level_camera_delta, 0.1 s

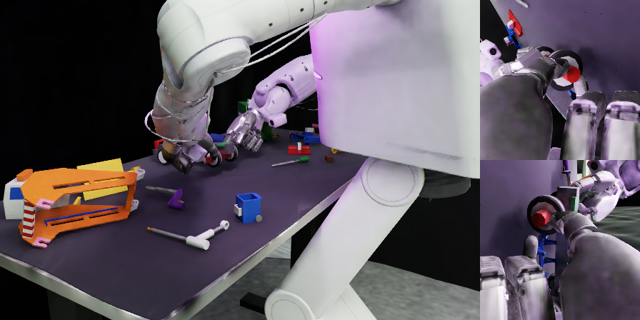R -13 285 1194, -14 31 -94, 50 -80 -34, 27, tips -39 -77 199, -35 -110 197, -18 -75 99, 1 -78 91, 19 -87 80. L -77 291 1086, 62 64 45, -78 40 49, 14, tips -40 85 193, -39 107 194, -17 75 101, 3 76 93, 21 82 84. Camera 338, 0 26 97, 100 0 0

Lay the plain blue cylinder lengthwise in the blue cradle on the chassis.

R501499504500500500503t500499500i500501500 L500500500500500500486t500500500i500500500
